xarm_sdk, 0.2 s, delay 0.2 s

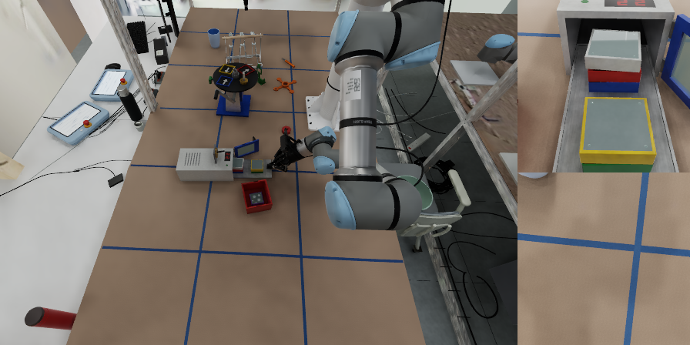R 506 -773 196, -4 2 -100, 10 -100 -3, 87. L 328 398 40, 71 2 -70, 4 -100 1, 9. Camera 377 1107 1048, 1 -55 -83, -100 -3 1
right.set_servo_cartesian([506.0, -772.5, 196.3, -178.5, 2.3, 5.5])
right.set_gripper_position(845)
left.set_servo_cartesian([327.6, 398.0, 39.6, 179.5, -45.5, 2.7])
left.set_gripper_position(91)

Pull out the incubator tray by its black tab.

right.set_gripper_position(844)
left.set_servo_cartesian([307.1, 396.8, 39.7, 179.6, -45.3, 2.4])
left.set_gripper_position(1)
